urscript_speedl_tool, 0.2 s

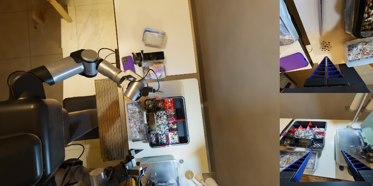R 26 877 -341, 78 59 18, 21 1 -98, 103. L -37 1002 64, -1 100 0, -6 -1 -100, 4. Camera 1039, 0 100 5, 100 0 0

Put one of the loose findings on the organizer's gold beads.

speedl(in_tool([0.000, 0.000, 0.000, 0.00, 0.00, 0.00]), a=5) # right
rq_move(0) # right
speedl(in_tool([0.007, -0.006, -0.114, 0.02, 0.02, 0.01]), a=5) # left
rq_move(248) # left
